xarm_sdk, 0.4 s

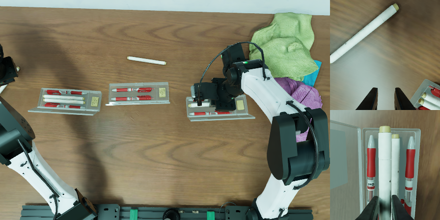R 356 -127 62, 0 27 -96, 100 9 3, 12. L 410 530 95, 16 10 -98, 41 -91 -3, 17. Camera 37 40 930, 32 -2 -95, 1 -100 2
right.set_servo_cartesian([356.2, -126.7, 61.5, 178.4, -15.9, 95.5])
right.set_gripper_position(111)
left.set_servo_cartesian([410.4, 529.5, 94.7, -178.4, -10.5, 24.1])
left.set_gripper_position(160)

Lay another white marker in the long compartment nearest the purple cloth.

right.set_servo_cartesian([356.0, -129.7, 57.9, 178.4, -15.2, 94.4])
right.set_gripper_position(0)
left.set_servo_cartesian([430.3, 587.8, 90.4, -173.1, -14.8, -18.0])
left.set_gripper_position(146)
